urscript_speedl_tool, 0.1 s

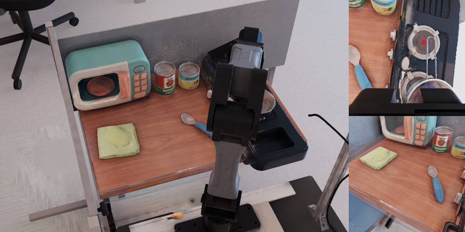R 191 902 859, 0 91 41, 89 -19 42, 5. Camera 999, 0 74 68, 100 0 0

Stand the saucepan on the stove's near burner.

speedl(in_tool([0.004, 0.005, -0.005, 0.00, 0.00, 0.00]), a=5)
rq_move(255)
